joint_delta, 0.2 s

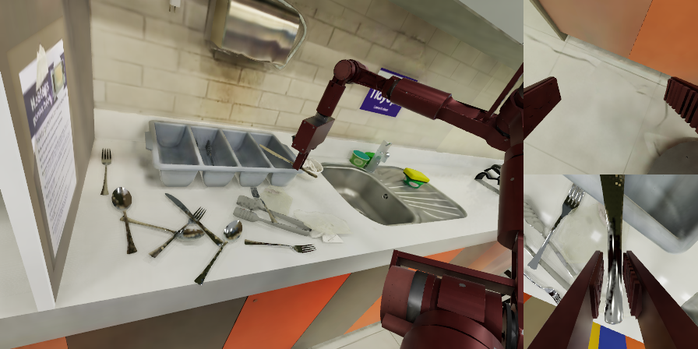R joints 83 40 -71 -69 127 87 -14, 501 -695 145, 3 0 -100, 16 -99 1, 16. L joints 74 89 -77 -82 10 45 -16, 484 390 -438, 53 -1 -85, -3 -100 0, 92. Base. Head -49 40. Camera 206 -34 491, 45 -73 -51, -70 -65 30

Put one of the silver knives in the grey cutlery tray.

R415549531568535474599484 B500500500 E500500
